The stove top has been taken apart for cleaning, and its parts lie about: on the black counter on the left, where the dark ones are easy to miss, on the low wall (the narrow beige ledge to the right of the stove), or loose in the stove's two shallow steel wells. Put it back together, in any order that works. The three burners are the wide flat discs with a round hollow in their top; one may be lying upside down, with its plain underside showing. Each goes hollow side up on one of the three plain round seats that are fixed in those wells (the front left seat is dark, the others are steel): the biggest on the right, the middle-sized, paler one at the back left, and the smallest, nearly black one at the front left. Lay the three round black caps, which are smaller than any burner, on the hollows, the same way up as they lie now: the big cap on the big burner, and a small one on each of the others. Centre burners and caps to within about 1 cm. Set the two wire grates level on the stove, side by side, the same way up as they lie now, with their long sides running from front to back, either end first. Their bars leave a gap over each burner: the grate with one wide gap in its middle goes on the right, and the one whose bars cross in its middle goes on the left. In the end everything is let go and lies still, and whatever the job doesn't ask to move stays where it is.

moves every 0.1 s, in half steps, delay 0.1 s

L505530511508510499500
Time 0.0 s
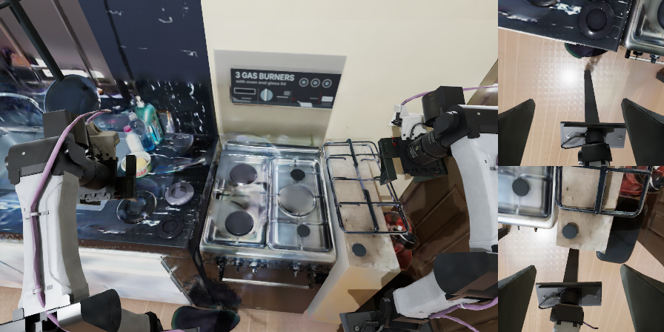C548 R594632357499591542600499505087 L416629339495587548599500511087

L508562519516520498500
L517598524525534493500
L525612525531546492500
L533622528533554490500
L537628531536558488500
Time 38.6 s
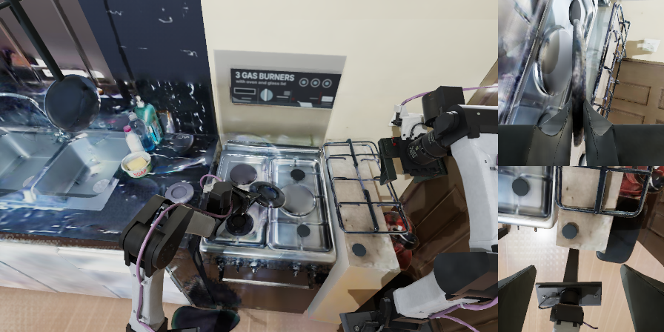C548 R594632357499591542600499505087 L506691386550538578532408524009

L631460570509512491492
L617474562509510491492
L579494550509506491492
L548508538509502491492
L525504529509500491492
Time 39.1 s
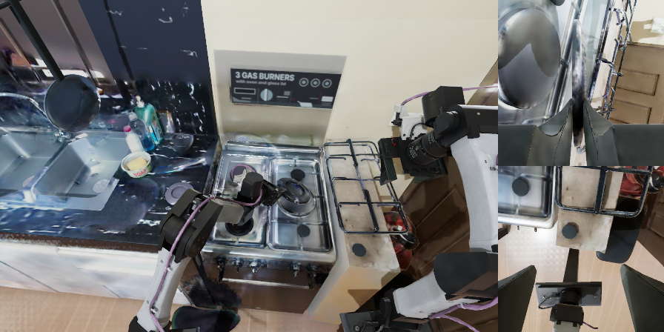C548 R594632357499591542600499505087 L530699394559539571535409522009

L515488530511498489492
L515460530514498488492
L514440532514498488492
L514434532514498488492
L514434532514498488492
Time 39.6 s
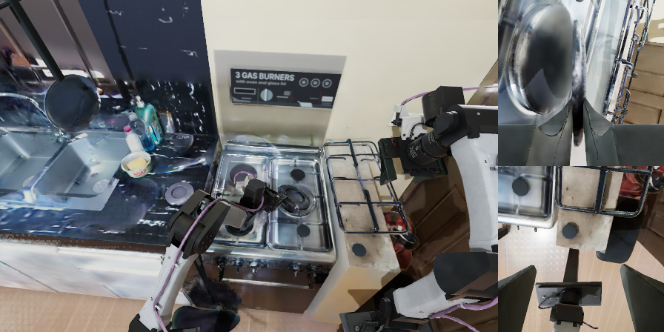C548 R594632357499591542600499505087 L530705394558541570535409523009

L512436532514498488492
L512438532513496489492
L512438532513496489492
L512436532514496488492
L513436530514498488492
L513438530514498488492
L513438530513498489492
L513438530513498489492
L513438530513498489492
L513438530513498489492
L513438530513498489492
L513440530513498489492
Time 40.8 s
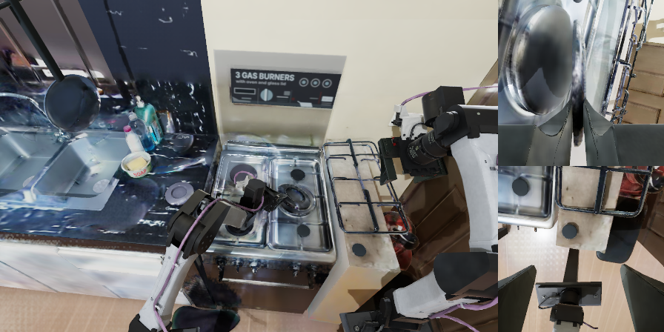C548 R594632357499591542600499505087 L530704394559539571535409522009

L509446525511498491492
L504464515507498493492
L501472510505498495492
L501472510505498495492
L501472510505498495492
L501472510505498495492
L501472510505498495492
L501474510505498495492
L501474510505498495492
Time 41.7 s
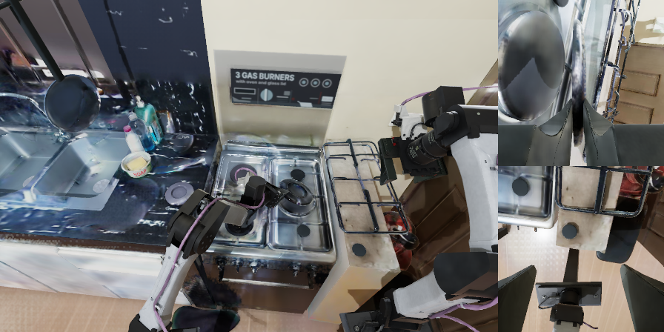C548 R594632357499591542600499505087 L531700396559536572532407519009

L501476508
L501476508
L501476508
L509492513
L518508516
L522524517
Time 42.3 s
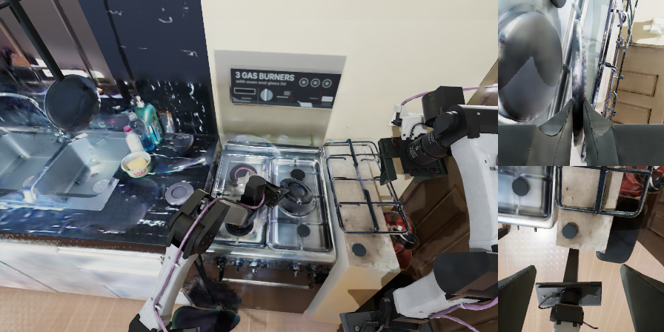C548 R594632357499591542600499505087 L532700397559534573531407519009

L517542512
L511548505
L510542501
L510530501
L508522503
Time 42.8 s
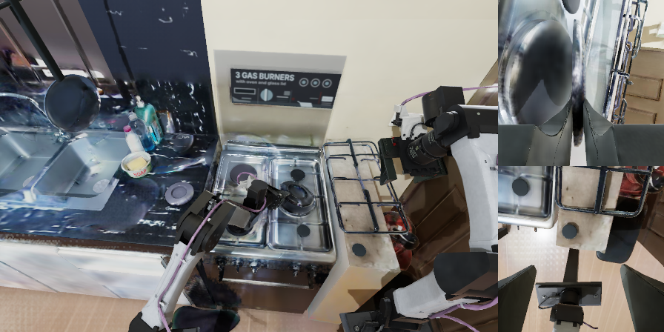C548 R594632357499591542600499505087 L533709399559534573531407519009

L508510503
L506506501
L506504499
L506504499
L506504499
L506504501
L506504499
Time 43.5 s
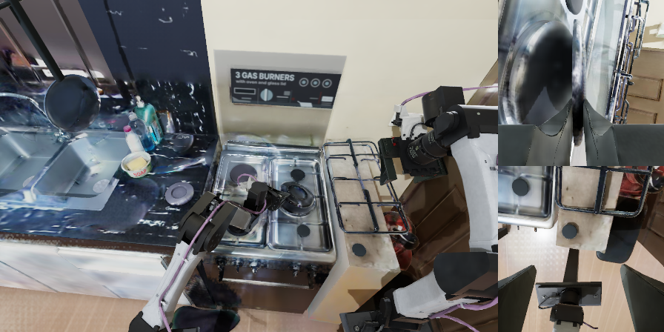C548 R594632357499591542600499505087 L534710400559533574530406518009

L504504498
L502504498
L502504498
L502504498
L502504498
L502504500
L502504498
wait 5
L502502500500502502540
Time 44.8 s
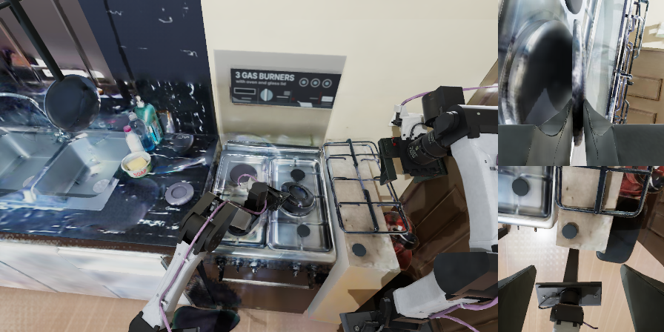C548 R594632357499591542600499505087 L534710399559533574530406518009

L500502500500502502540
L500504500500500502540
L496510498498500502518
L496510498498500502512
L496510498
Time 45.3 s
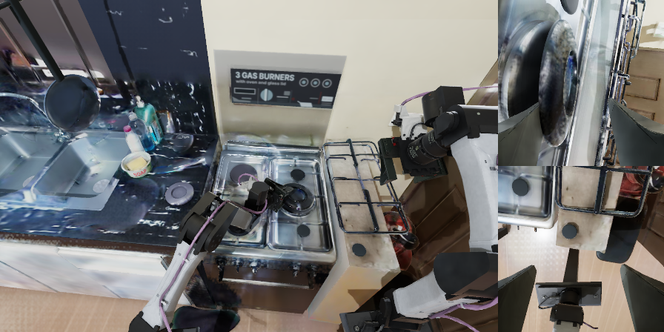C548 R594632357499591542600499505087 L535709400559532574529406517062

L496510498
L496510498
L496510498
L496516498490500519500
L498522498480500536500
L491508495483502538500
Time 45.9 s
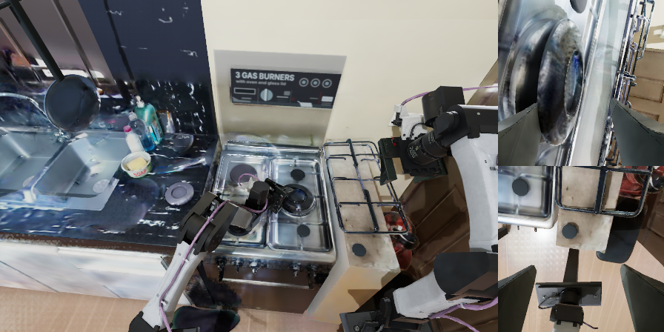C548 R594632357499591542600499505087 L535712400558539572533408523064

L479494489490502535500
L460494479497502524500
L445490473502502516500
L438476464503502510500
L434462466501500508500
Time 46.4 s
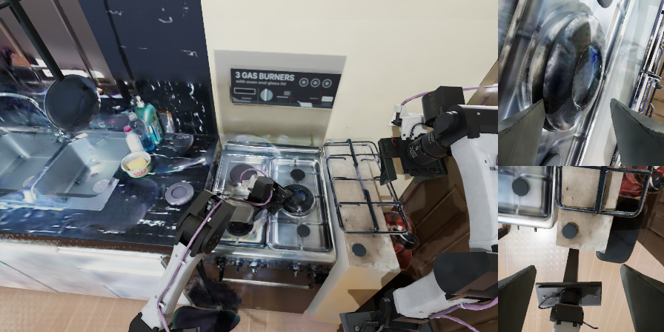C548 R594632357499591542600499505087 L532713396552552567546416529064

L446416481
L461378491
L467360492504502504500
L467358490504502504500
L422394497506506517500
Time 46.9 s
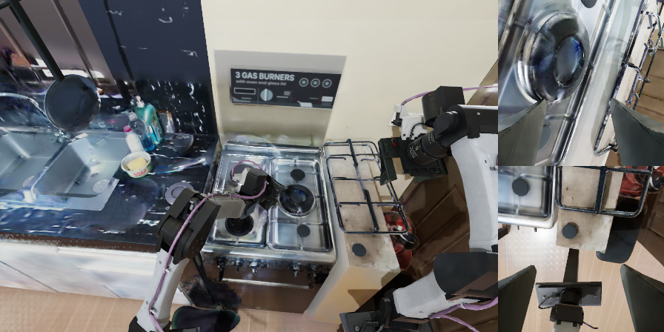C548 R594632357499591542600499505087 L525694392550555567548418531064

L383422504507508527500
L346452508510512537500
L331476502509514545500
L330498490508520549500
L331508484506522551500
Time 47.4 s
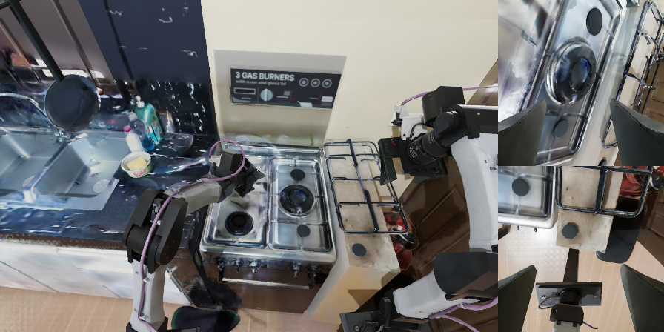C548 R594632357499591542600499505087 L501684397540560569562427528064

L333510480504524553500
L333506480504524553500
L335502482506524553500
L333500482506524551500
L333500482506524551500
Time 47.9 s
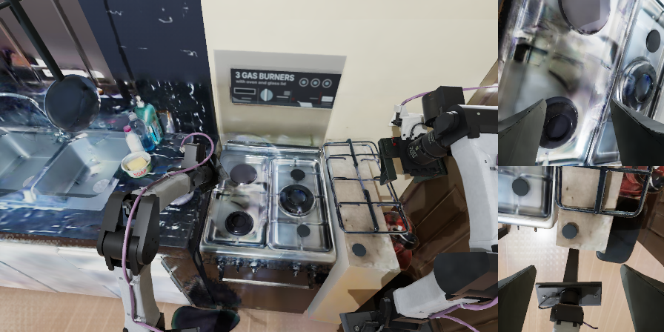C548 R594632357499591542600499505087 L463685398523570568585451521064

L333500482504524553500
L337498481504524553500
L339492485504524553500
L342486489506524551500
L346482494504522549500
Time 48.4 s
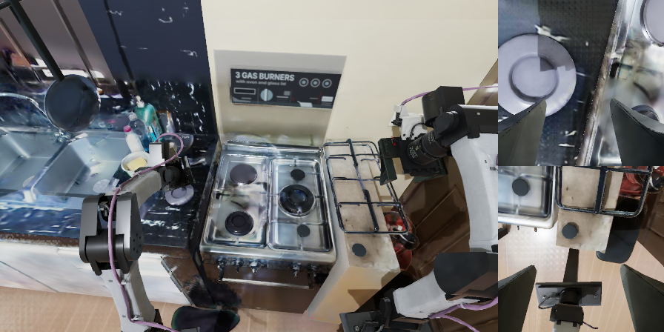C548 R594632357499591542600499505087 L429688397507574567597479513064

L357484497505520547500
L368490496503520545500
L394518491500518536500
L418538494496514530500
L453552490494510519500
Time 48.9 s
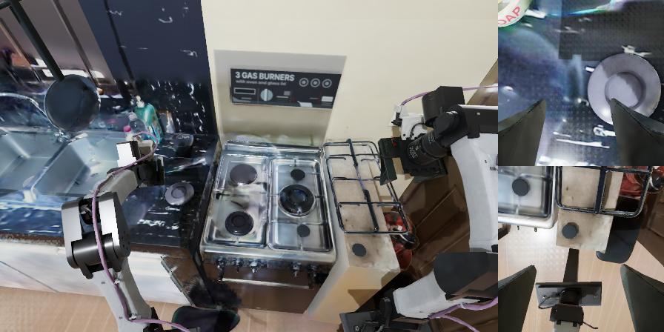C548 R594632357499591542600499505087 L404685399495569572600502505064

L478558485491508511500
L488548478489506505500
L491546473488502503500
L493544471488502501500
L493542471488502501500
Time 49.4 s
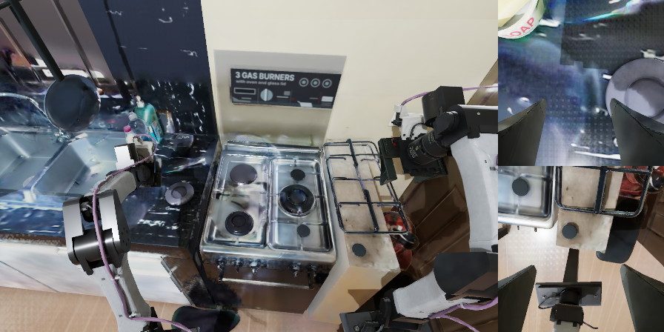C548 R594632357499591542600499505087 L402687401494568573600507502064

L494542469488500501500
L494542469488500501500
L494542469488500499500
L493540471488500501500
L493540471488500501500
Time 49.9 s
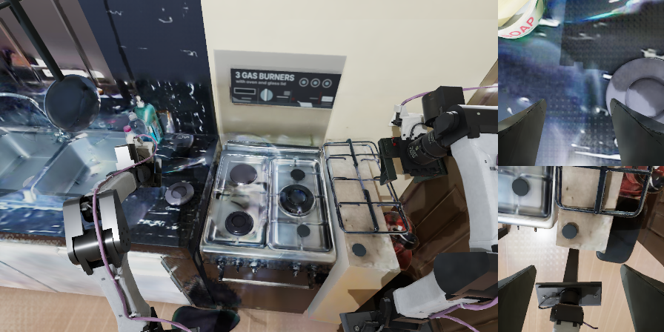C548 R594632357499591542600499505087 L402687401494568573600507502064

L493540471488500501500
L493540471488500501500
L493540471488500499500
L493532477490500499500
L494520485494500499500
L499514488
L499514488
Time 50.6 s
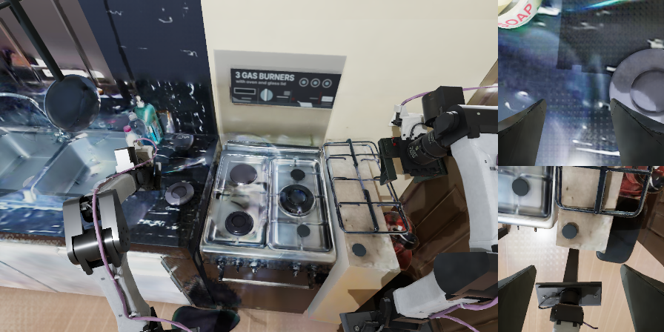C548 R594632357499591542600499505087 L401690399494570571600507501064

L499514488
L499512490
L499512490
L499512490
L499510490
L499512490
L499512490
L499512490
L499512490
L493532505
L487548523
L487560527
L489550529
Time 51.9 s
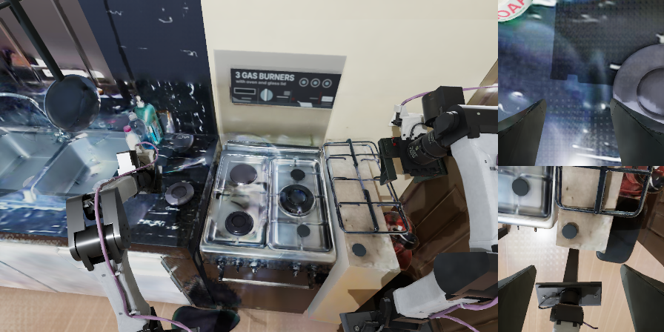C548 R594632357499591542600499505087 L400700399494574567600506501064

L491520527506502501500
L493508523508502501500
L493496521506502501500
L498496514
L499496512
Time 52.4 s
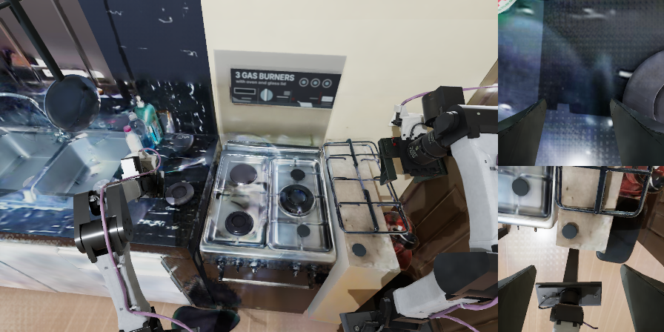C548 R594632357499591542600499505087 L399705401494573569600507501064

L499496510
L499496512
L499496512
L499496510
L499496510
L499496510
L499496510
L499496510
L499496508
L501496506
L502496504
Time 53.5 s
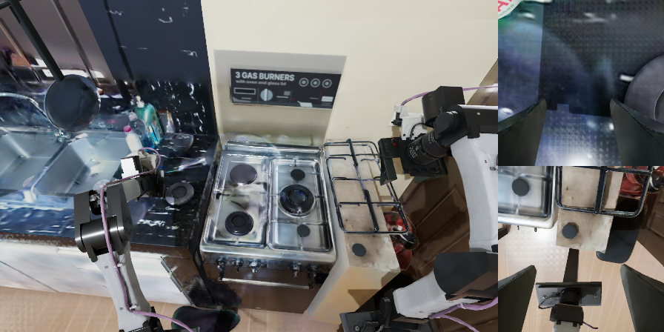C548 R594632357499591542600499505087 L399705402494572569600507501064

L502496502
L502496502
L502496502
L502496502
L502496502
L502496502
L502496502
L502496502
L502496502
L502496502
L500496502
L514496504502502500500
L530498504502506500500
L544498503502508500500
L552498502502510500500
